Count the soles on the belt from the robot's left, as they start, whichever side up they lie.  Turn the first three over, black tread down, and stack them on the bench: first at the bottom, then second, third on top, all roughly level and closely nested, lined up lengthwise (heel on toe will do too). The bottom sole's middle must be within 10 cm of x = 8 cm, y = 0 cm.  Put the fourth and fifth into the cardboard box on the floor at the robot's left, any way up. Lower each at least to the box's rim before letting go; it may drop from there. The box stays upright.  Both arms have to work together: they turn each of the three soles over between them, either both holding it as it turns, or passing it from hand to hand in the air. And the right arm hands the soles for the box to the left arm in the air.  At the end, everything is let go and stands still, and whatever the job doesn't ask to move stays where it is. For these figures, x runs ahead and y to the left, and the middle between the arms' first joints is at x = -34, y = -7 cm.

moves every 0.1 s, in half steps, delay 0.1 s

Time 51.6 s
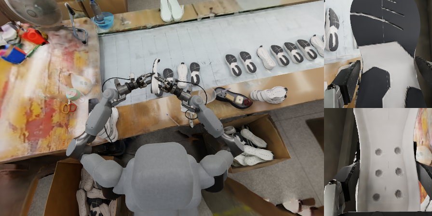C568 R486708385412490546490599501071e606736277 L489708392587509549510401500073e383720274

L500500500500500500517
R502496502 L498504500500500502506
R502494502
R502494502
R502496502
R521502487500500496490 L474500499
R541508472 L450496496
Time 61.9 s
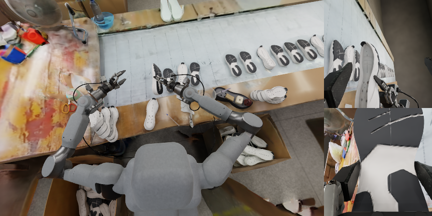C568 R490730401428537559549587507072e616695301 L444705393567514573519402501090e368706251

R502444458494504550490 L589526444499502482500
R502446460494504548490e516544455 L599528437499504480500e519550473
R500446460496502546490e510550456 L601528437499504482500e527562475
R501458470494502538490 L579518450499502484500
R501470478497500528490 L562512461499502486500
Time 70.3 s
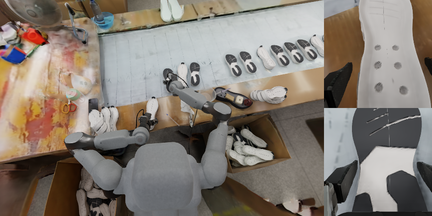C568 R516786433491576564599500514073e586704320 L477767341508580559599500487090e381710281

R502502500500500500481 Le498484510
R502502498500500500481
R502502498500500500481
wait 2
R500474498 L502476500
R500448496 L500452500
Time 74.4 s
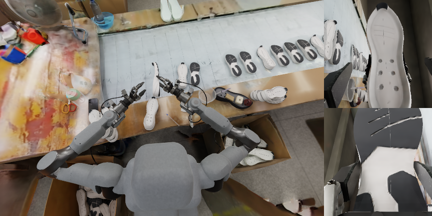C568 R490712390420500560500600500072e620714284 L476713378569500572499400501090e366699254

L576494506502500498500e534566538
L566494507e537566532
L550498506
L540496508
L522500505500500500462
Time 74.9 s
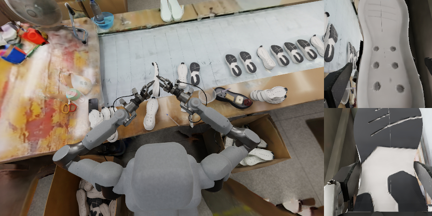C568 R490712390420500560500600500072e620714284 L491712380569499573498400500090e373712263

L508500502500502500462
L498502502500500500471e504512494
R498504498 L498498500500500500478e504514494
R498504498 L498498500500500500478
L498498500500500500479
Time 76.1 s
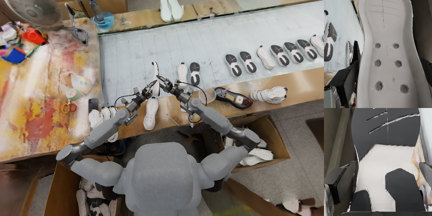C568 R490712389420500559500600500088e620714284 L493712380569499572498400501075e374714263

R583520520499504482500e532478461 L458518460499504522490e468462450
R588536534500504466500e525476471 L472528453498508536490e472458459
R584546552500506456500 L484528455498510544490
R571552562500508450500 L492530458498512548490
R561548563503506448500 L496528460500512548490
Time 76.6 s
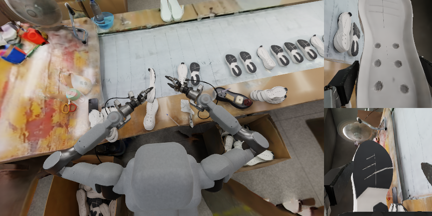C568 R508722395423521560526597499090e625708280 L485719371570521568526403503075e368704255

R561550563503504448500 L494530460500512548490
R559550563501506448500 L496530458498512548490
R557552563501506448500 L496530460498510548490
R553550561501504448500 L498528460498512548490
R557552561501506448500 L502528458498514548490
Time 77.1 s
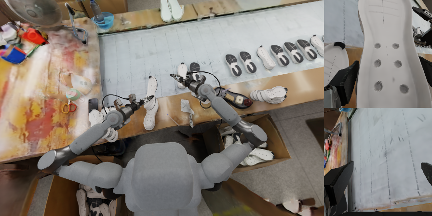C568 R523739410447557563572570498090e621704291 L481730360558556560569427501075e367699259

R557550561501506448500e464500550 L500528460500512548490
R555552559501504448500e459498552 L500530460500512548490e525520557
R555552559500504450500 L502530458498514546490e531522566
R559554559498506450500 L502530460498514546490
R555552557498506450500 L500530460498514548490
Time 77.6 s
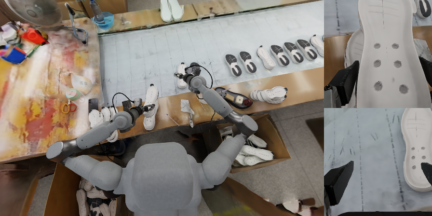C568 R536752423477573564594534495090e612703302 L479738351536576554591460495075e372701271

R551548555500506452500 L502532460498514548490
R544538542500504464500 L502542464498512544490
R537532532499504472500e472476531 L502554466498512540490e534432584
R525514519501504486500e489470519 L501560476499508526490e515432555
R510500508 L492558492501504516490
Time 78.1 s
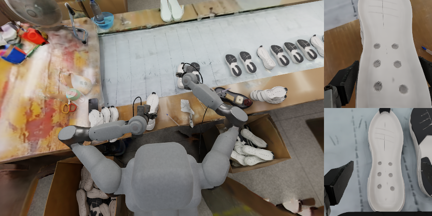C568 R546763433505577564600500493090e602700312 L478750342510586550599497486075e381698290

R508494504 L494540496498502506490
R508496504 L500518494e502494504
R508496504 Le500490504
R504496502 L496502502
R502498502 L496502502
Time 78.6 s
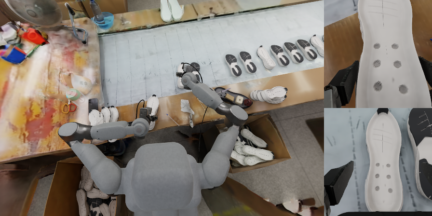C568 R546762434505576564600500492090e602699313 L478754341508587549599499485075e382694293

R502498500 L496502502
hold
hold
hold
hold
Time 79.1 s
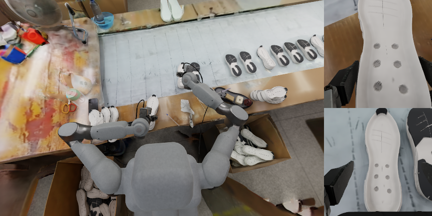C568 R547762434505576564600500492090e601699313 L478755341508587549599499485074e382694292

R498524500 L498512500
R498550500 L496524500502498500490
R498580496 L494530496e498486502
R498592496 L496528494e496476504
R500584500 L494512500502500502517
R502576502 L498504500502500502517
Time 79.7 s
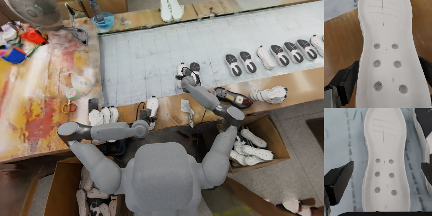C568 R546777434504576565600501492090e599703313 L477760341507586551599500486075e381692293

R504560506 L500500498500500500515e500472508
R504554504 L502500498500500500506e502464510
R504532502498500498462
R500516498498500498462e496494506 L504502496
R498504500500500500472e500490504 L502500498
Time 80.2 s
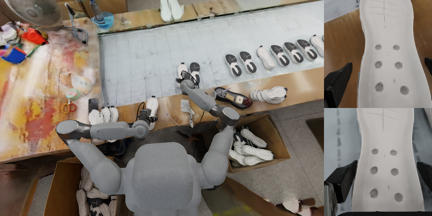C568 R546786436505576564600500492072e596707314 L476760341507586551599500487090e382688294

R500504500500498498481 L502500498e500476506
R500504498500498500481 Le500478504
R500504498500500500481
R502504498
hold
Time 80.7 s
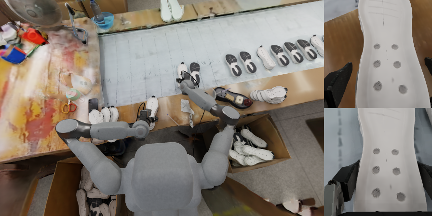C568 R546786436505576565600500492072e596706314 L477760341507586551599500487090e382687295

hold
hold
hold
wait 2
R500474496 L500476500
R500448496 L500450500
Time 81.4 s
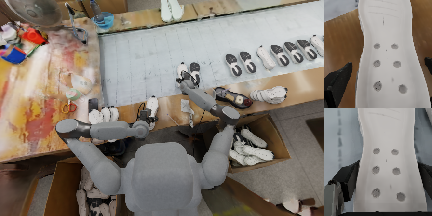C568 R546786435505577564600500492072e597704314 L477759340507586550599500487090e380685293

R494404498500498502490 L499422518503498486500
R488368501504498506490 L495412528505496474500e451448442
R465358486507498524490 L486426541506490462500e434466409
R446370467506498538490 L486446545506490456500
R434396453504496546490 L480462545504488454500
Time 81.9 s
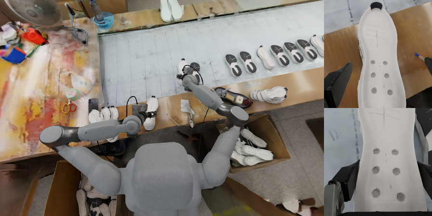C568 R542763429494577563599514492072e605699310 L478742346527581552596475489090e372678280

R426412448503494552490 L478464547502486454500
R429426442503494554490 L478466547502486454500
R431428441503496552490 L476466547502486452500
R431426443503496552490 L476468545502488452500
R429426442503496552490 L474468547502486454500
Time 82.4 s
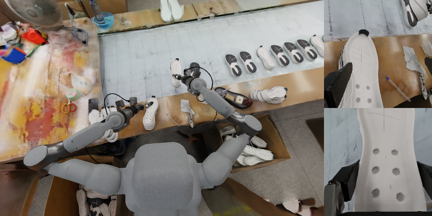C568 R526747416461567563585553495072e617699299 L476733356552563557579439495090e363679260

R433428443503496552490 L476470547502486454500
R431426439503496552490 L478470545502488454500
R433428439503496552490 L476472545500488454500
R433428439503496554490 L476474545500488454500
R435430439503496552490e506538462 L476474545502488454500
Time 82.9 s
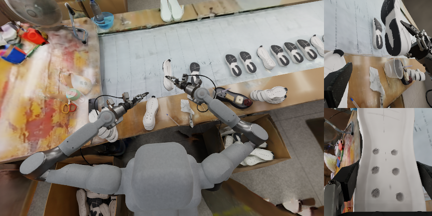C568 R507729400431537562546589498072e623704287 L474721367570531565542409499090e362681252

R435430439503496552490e500544466 L476476545502488454500
R437430441503496552490 L482478541500490458500e506532510
R439436443502496548490 L484482537500490462500e505536514
R452448456502496536490 L488482531502492468500
R462456466503496528490 L491490524501494476500
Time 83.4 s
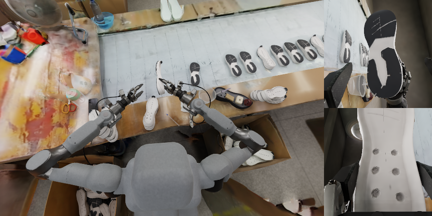C568 R494717387421508561510600499072e623712281 L471714376571505570508400499090e363685253

R481470485503498516490e486530491 L493496514501498488500
R492482494502500506490e490520494 L494502506
R500484502 L496500504
R500484502
R500484502
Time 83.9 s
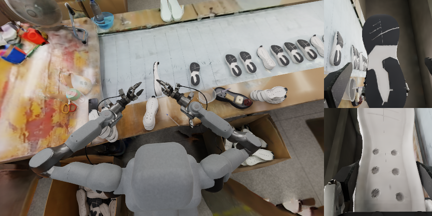C568 R491714384420501560501600499072e621717279 L470712378570499571500400499090e363687255

R500484502
R498488500
R498490500
R500494500
hold
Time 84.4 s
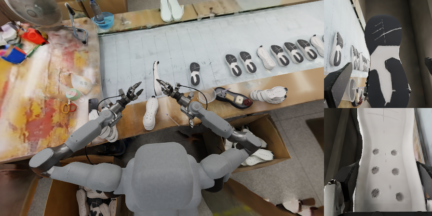C568 R490713384420500560500600500072e621717279 L470712378570499571500400499090e363688256

hold
hold
L521500511
L545498522
L567492531
L570490537
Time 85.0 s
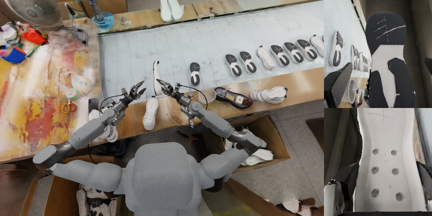C568 R490712384420500560500600500072e621717279 L477713382570500572501400499090e366692261

L566490537e531554554
L556492533e532556544
L541496528
L535498524
L519500515500500500462
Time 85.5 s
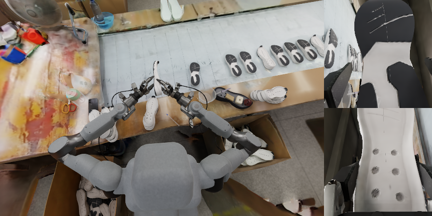C568 R490712384420500560500600500072e621717279 L491712390570500571500400499090e372701272

L506496506502500500462e510528498
L498498502502498502470e504524490
L498498502500498500483
L498498502500500500483
L498498502500500500483
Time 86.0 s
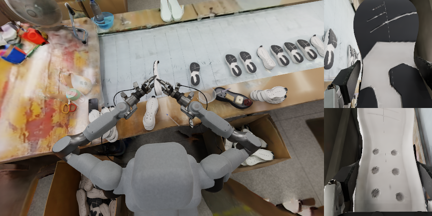C568 R491712384420500560500600500072e621717279 L492712390570500571501400499071e374705273

hold
hold
R498502500500500500520
R500502500500500500520
R526502497500500500517 L477498487
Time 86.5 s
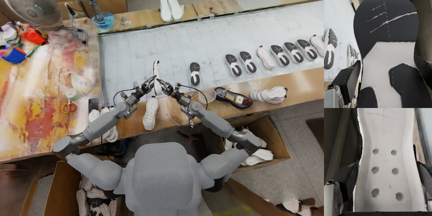C568 R491712384420500560500600500080e622716279 L492712391570500571501400499071e373704272

R554504495500500498505 L457500472502502502490e478496449
R587522516499502482500 L435496445507504514490e462472420
R600538535499502470500e532462465 L425490426511506525490
R605546561502506458500e519472485 L418482410514510535490
R601558573500508450500 L421480400518514541490
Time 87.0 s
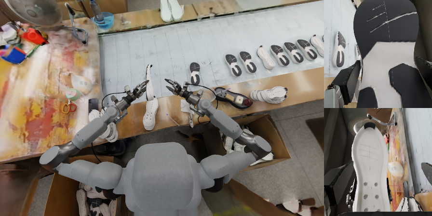C568 R507718387421512559516599500090e628709274 L477711379572505569513401493071e366695256

R594556577501506446500 L419478400518514545490
R594552579503506446500 L421478400518512543490
R594554579501506448500 L419474400520512543490
R590556576500504450500 L419480400518512543490
R590556576501504448500 L417480402518512543490
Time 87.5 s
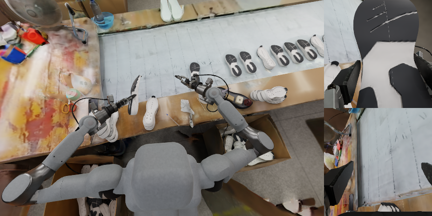C568 R530733404438547562560580499090e627704279 L456706354575523563548416474071e363668226

R590558576501506448500 L417482402518512543490
R587554574501506448500 L417482404518512543490e573386391
R589558572499504448500 L415484404516510543490e585394398
R589556572498504450500 L415492402514510545490
R592558575501506448500 L415492402516508541490
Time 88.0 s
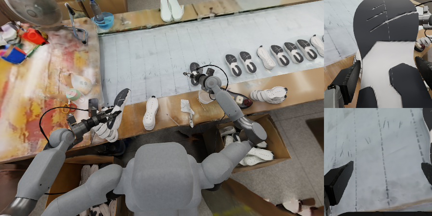C568 R555749424472572564592538497090e620702293 L433701326568543559572450453071e381641195

R587558570500506450500e465476556 L415496402514504537490
R577556564498504454500e463470556 L413502402512502537490
R568542551500504462500 L413510402512500533490
R550532538499504472500 L415516402511498531490
R527520519499502486500 L419526400509494526490
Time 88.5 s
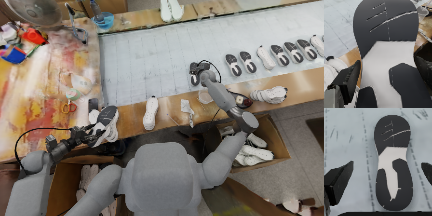C568 R572760437500576565600504495090e612698304 L414702303556555561581479445071e403634176

R510508506e499470512 L421530400509492524490
R504500502e506464506 L423540398505490518490
R508498502 L425544400505488516490
R504500500 L429554402503484512490
L433560403504482510490
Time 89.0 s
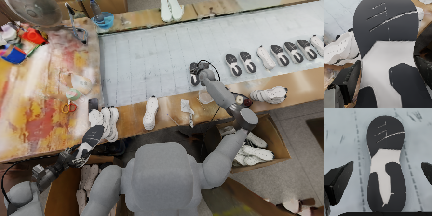C568 R574762439503576564600500494090e611694307 L394713275539562568587500450071e423637164

Re504472504 L439568405502480506490
Re504466506 L441572405500478504490e533514486
R506496502 L444578407500476500490e520510491
L446584407498474498490
L450590409496472494490
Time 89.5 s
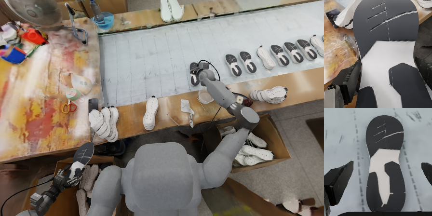C568 R574762439504576564600500494090e611691307 L380729254525563573593504464071e431642159

L452592414496470494490
Re502470506 L456596416496470492490e490528494
Re502468506 L460598416497470488490e480528495
R504498500 L464606418495470486490
L466608420497468486490
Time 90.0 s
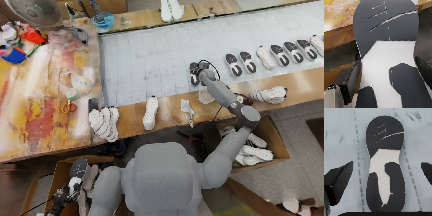C568 R574762439504576564600500494090e611687308 L369753233511564576599497488071e430651157

L470608422497468484490
L468608422495468482490e470554497
Re500474506 L468610424495468482490e466556500
Re500472506 L470612422495468484490
L472606427495470484490
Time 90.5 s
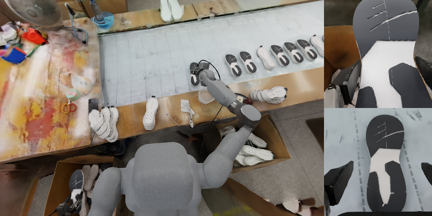C568 R574762439504576564600500494090e611685309 L360781213498566575597482519071e425666155

L471598431495472486490
L477576447496478490490
L484560457496482492490
Re498480504 L493532480498492494490
Re498482504 L498512494
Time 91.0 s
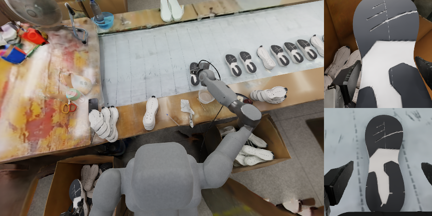C568 R574762439503577564600501494090e611684309 L355798200490569572590475536071e422679155

hold
hold
hold
hold
hold
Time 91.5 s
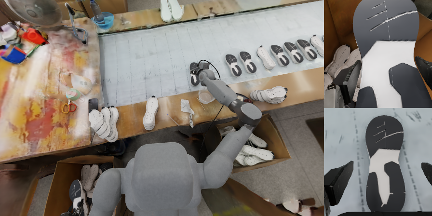C568 R574762439504577564600500494090e611682309 L355798200491569572590475535071e422680156

hold
hold
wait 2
R501524514 L498526502498498502490
R503546528 L496550504496496502490
R510574535 L496582510492496504490
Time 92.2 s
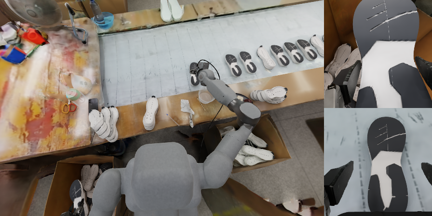C568 R572765442502576565600501495090e608684311 L354803200489570571590476537071e421684157

R518584539 L492600510490496506490
R519580531 L491616514490496506490
R519572521 L489624512488496505490
R517560513 L489618512488496503490
R514554509 L490610510490494504490
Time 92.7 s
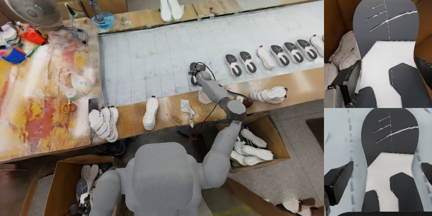C568 R573781449503576565600501495090e599691317 L352828202484576563589484542071e418698161

R510532502500502498462 L492588506492496504490
R508514498500500498462 L496568506494498504490
R506502498500500498472 L494534502496498502521
R506502498498500500480 L498512502498498500521
R506502498498500500481 L498502498500500502518
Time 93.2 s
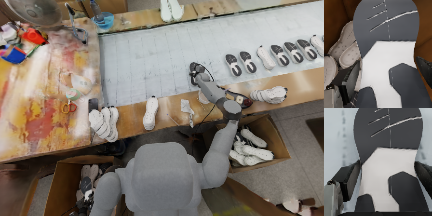C568 R574786450503576565600500495073e596694318 L350845204481579558588488545078e416711166

R506502498500502500481 L500500498500500502506
R504502498
R504502498
R502502500
hold
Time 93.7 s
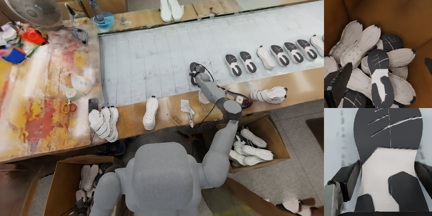C568 R575786450503576565600500494073e596693318 L350845204480579558588489545090e416710166

hold
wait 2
R502474498 L502472498502502498500
R500448496 L504446496506502496500
R494402496502498502490 L506408492510504496500
R480372497502498506490 L510386492512506495500
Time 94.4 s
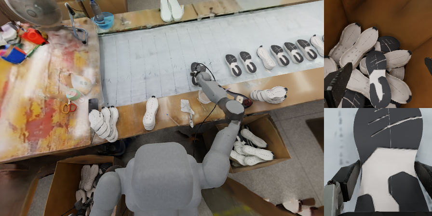C568 R576779447505577563600499494073e601690316 L352835203483577562589485543090e417703163

R449368482503498522490 L510370490512506497500
R422380462504496536490 L510364496512508497500
R403406443504494546490 L518364509512512499500
R391420435504494550490 L517364521510516502500
R383428430503494552490 L524368537510522506500
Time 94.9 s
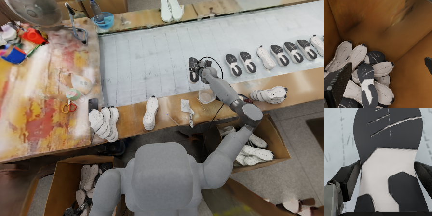C568 R562756439484575564596526494073e613683307 L355806203490571570591479535090e421684157

R383432428501494554490 L526370549508526508500
R387432428501494554490 L529376563508528510500
R391430429503494552490 L532380574505532514500
R391432427503494552490 L536386578505534516500
R389434427501494554490 L534388582505534516500
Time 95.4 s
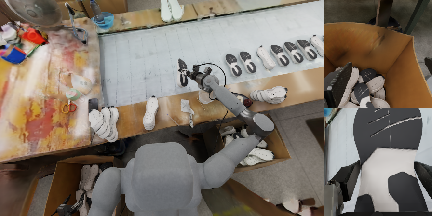C568 R536740421449558564574568497073e623685296 L362775217501566575598486511090e425662156

R389434427501494554490e516536467 L536388582505534516500
R392432425501496552490e509544470 L536388582505534516500
R394432423501496554490 L536390580505534516500
R392432423501494554490 L536390580503534516500
R399438427500494550490 L540392584503532512500
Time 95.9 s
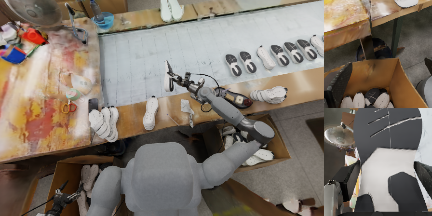C568 R509724404427527562534594499073e625694289 L371748237513564576598501482090e428645159

R401440429502494548490e482562495 L542394586504530510500
R421450444502496538490e480564495 L548404588504528506500
R440462455501496530490 L552408593502528504500
R471472479501498516490 L557418597500524498500
R486484491502500506490 L563426601498522492500
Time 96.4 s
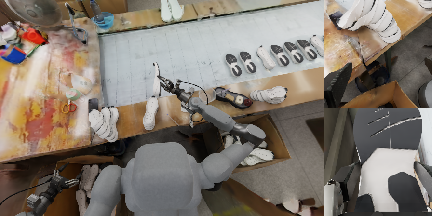C568 R490714390420501560501600500073e622705288 L383721261529562573591507458090e427631166

R498488500e494522492 L571436604497520486500
R496488496e494526490 L573442606495518484500e454456548
R496488498 L577452606493514480500e445460551
R496488498 L579462606491510476500
R496490500 L583470608489508469500
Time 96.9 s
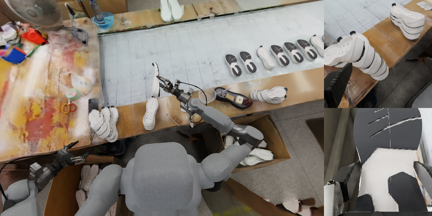C568 R490713390420500560501600500073e621709287 L398707285545559567586492450090e418622175

R498496500 L585476608490506465500
Re492526490 L587486608488502463500
Re493528488 L587492606486498461500
L591498605484498457500
L591502605484496455500
